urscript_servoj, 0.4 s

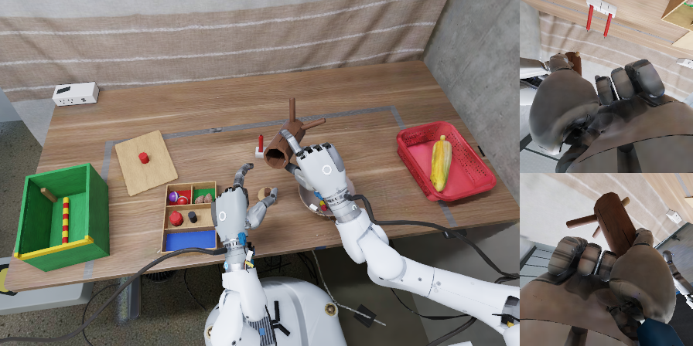R joints -53 -50 -51 -120 -64 -37 -38, 516 -60 243, 90 26 -35, -37 3 -93, 57, tips -55 -130 235, -54 -201 236, -20 -142 134, 1 -143 131, 21 -149 124. L joints 81 15 31 -120 49 16 33, 460 11 194, 69 -58 -44, 72 60 35, 70, tips -74 126 220, -74 209 220, -32 149 122, -11 150 120, 9 156 113. Camera 68 86 850, 53 -10 -84, -18 -98 0
servoj([-0.9251, -0.8802, -0.8902, -2.0892, -1.1142, -0.6540, -0.6572]) # right
rq_move(103) # right
set_thumb([-0.055, -0.130, 0.235]) # right
set_index([-0.054, -0.201, 0.236]) # right
set_middle([-0.020, -0.142, 0.134]) # right
set_ring([0.001, -0.143, 0.131]) # right
set_little([0.021, -0.149, 0.124]) # right
servoj([1.4081, 0.2641, 0.5456, -2.0962, 0.8608, 0.2782, 0.5825]) # left
rq_move(68) # left
set_thumb([-0.074, 0.126, 0.220]) # left
set_index([-0.074, 0.209, 0.220]) # left
set_middle([-0.032, 0.149, 0.122]) # left
set_ring([-0.011, 0.150, 0.120]) # left
set_little([0.009, 0.156, 0.113]) # left

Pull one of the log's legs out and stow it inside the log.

servoj([-1.0697, -0.6337, -0.8091, -2.2275, -0.7180, -0.7150, -0.7344]) # right
rq_move(219) # right
set_index([-0.053, -0.200, 0.236]) # right
rq_move(60) # left
set_thumb([-0.073, 0.127, 0.220]) # left
set_little([0.009, 0.157, 0.113]) # left
